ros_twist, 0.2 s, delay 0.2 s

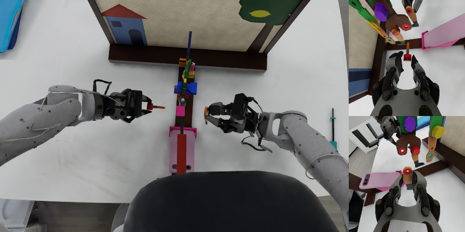R 365 -73 115, 22 95 -20, 92 -27 -27, 23. L 381 115 134, 12 -84 -53, -97 1 -25, 19. Camera 193 31 1072, 17 0 -99, 1 -100 0

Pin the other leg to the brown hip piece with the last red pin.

right_twist: {linear: {x: 0.002, y: 0.052, z: 0.013}, angular: {x: 0.20, y: -0.15, z: 0.11}}
right_gripper: {position: 0.000}
left_twist: {linear: {x: 0.003, y: -0.031, z: 0.005}, angular: {x: -0.02, y: -0.04, z: -0.10}}
left_gripper: {position: 0.000}
